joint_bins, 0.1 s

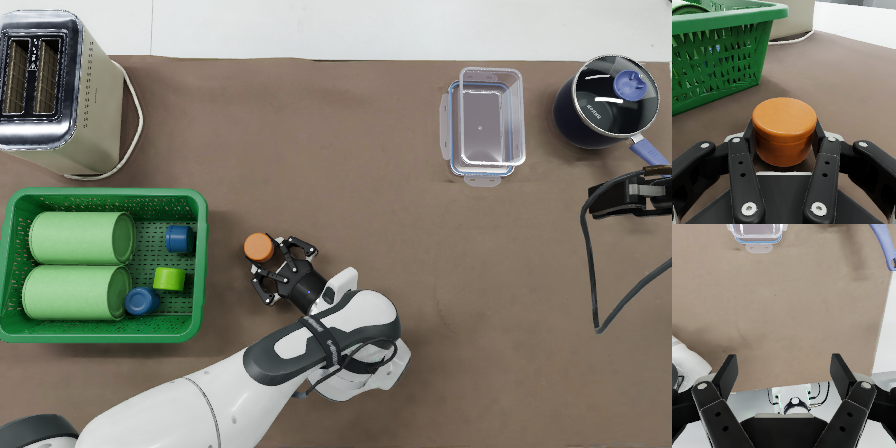R joints 1 1 7 -81 -5 81 12, 536 -340 399, 2 -10 -99, -5 -99 10, 87. L joints -24 40 -37 -108 87 79 -147, 534 133 25, 63 73 -27, 76 -65 1, 51. Camera 446 7 862, 16 -2 -99, 0 -100 2

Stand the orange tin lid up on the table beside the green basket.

128 128 128 128 128 128 128 253 128 129 128 128 128 128 127 33
